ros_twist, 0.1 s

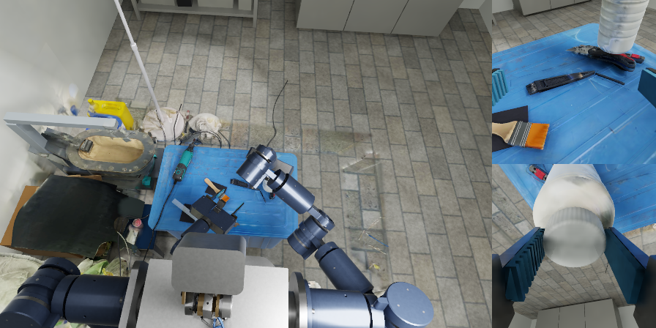R 496 -141 225, 31 -15 -94, 42 91 -1, 40. L 402 11 132, 76 -50 -42, -55 -83 -1, 92. Camera -20 -47 1256, 46 1 -89, 6 -100 2

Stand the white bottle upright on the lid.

right_twist: {linear: {x: 0.000, y: 0.000, z: 0.000}, angular: {x: 0.00, y: 0.00, z: 0.00}}
right_gripper: {position: 0.000}
left_twist: {linear: {x: 0.064, y: -0.214, z: 0.009}, angular: {x: -0.22, y: -0.14, z: 0.44}}
left_gripper: {position: 0.092}
